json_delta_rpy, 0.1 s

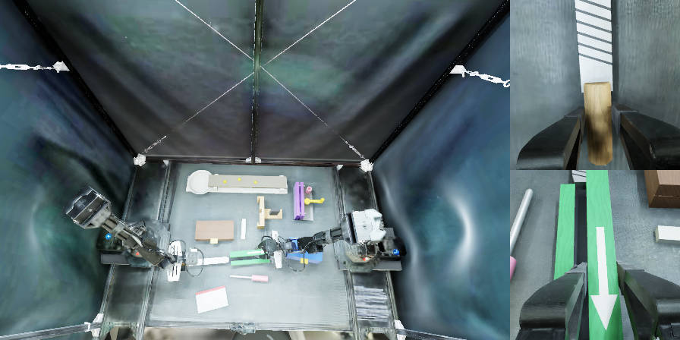R -31 -24 42, -8 84 -54, 100 10 0, 23. L -80 291 25, 3 -26 -97, -100 -10 0, 22. Camera -218 -1 1239, 44 -1 -90, 2 -100 2

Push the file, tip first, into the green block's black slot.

{"right": {"position": {"x": -0.2, "y": 1.8, "z": 0.3}, "grip": 0.33}, "left": {"grip": 0.00}}
